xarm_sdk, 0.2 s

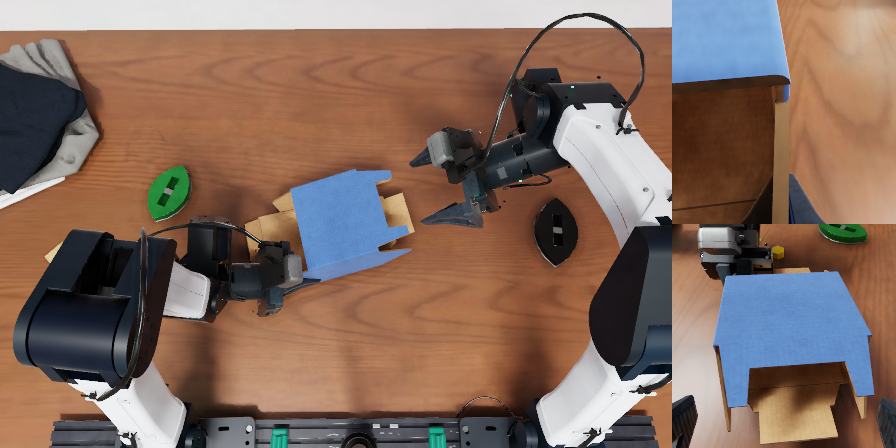R 339 -95 167, -10 84 -54, 99 11 -1, 87. L 245 67 23, 10 -93 -34, -99 -11 1, 3. Camera 61 32 795, 34 0 -94, 0 -100 0
right.set_servo_cartesian([339.3, -95.3, 167.5, -179.4, -57.2, 96.1])
right.set_gripper_position(777)
left.set_servo_cartesian([245.1, 67.1, 22.7, 178.0, -70.1, -81.6])
left.set_gripper_position(24)

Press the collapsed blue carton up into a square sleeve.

right.set_gripper_position(765)
left.set_servo_cartesian([245.1, 64.7, 21.3, 178.5, -63.3, -81.9])
left.set_gripper_position(0)
